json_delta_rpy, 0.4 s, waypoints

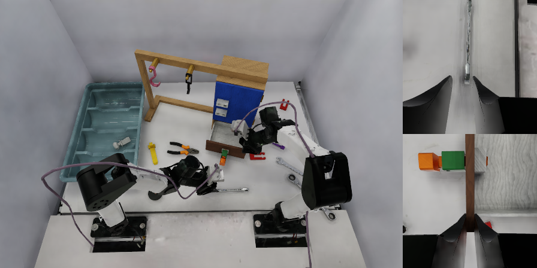R 284 -188 91, 17 61 -78, 96 -27 0, 10. L 143 -63 42, 4 -86 -51, -100 -5 1, 29. Camera -167 10 942, 53 -2 -85, -2 -100 1

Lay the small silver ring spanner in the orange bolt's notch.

{"right": {"position": {"x": -0.1, "y": 0.0, "z": 0.0}, "grip": 0.00}, "left": {"position": {"x": -6.0, "y": -2.9, "z": 1.5}, "rotation": {"roll": -0.6, "pitch": 0.3, "yaw": -1.4}, "grip": 0.32}}
